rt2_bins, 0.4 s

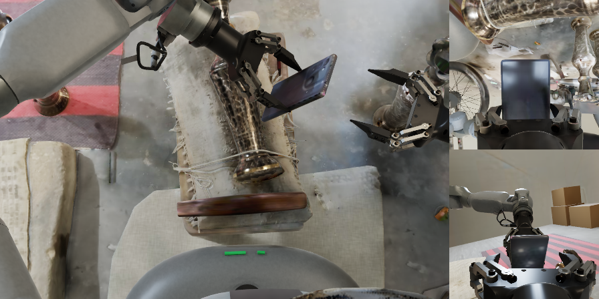R 416 -156 548, 36 93 -5, 92 -36 -14, 97. L 447 -56 492, -34 -81 -48, 94 -30 -16, 80. Camera 114 48 1273, 28 1 -96, 3 -100 0

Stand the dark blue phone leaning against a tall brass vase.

0 128 128 128 128 128 128 0 126 121 129 126 126 122 86
